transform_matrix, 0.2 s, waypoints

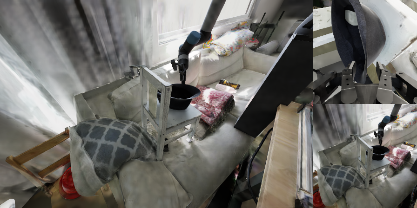R 458 232 411, -51 76 -40, -1 -47 -88, 40. Camera 123 820 822, 52 -51 -68, -74 -67 -6
matrix: 0.863 -0.008 -0.505 0.458 0.443 -0.469 0.764 0.232 -0.243 -0.883 -0.401 0.411; gripper: 0.040

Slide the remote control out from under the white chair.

matrix: 0.871 0.168 -0.462 0.451 0.465 -0.588 0.662 0.204 -0.161 -0.791 -0.591 0.428; gripper: 0.045
